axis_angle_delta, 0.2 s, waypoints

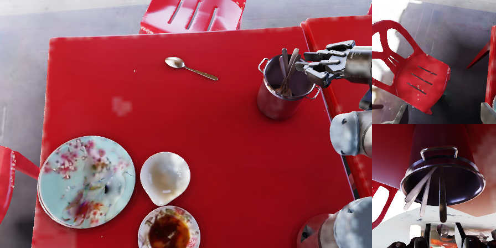R 378 -466 199, 69 38 -62, -48 88 1, 34. L 373 439 430, 47 -1 -88, 0 -100 1, 88. Camera 1 -5 875, 42 -19 -89, -35 -93 4

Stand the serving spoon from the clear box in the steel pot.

right position: -0.3 -0.2 1.8; rotation: -0.20 -0.54 0.82 0.1; gripper: 3.4
left gripper: 8.8
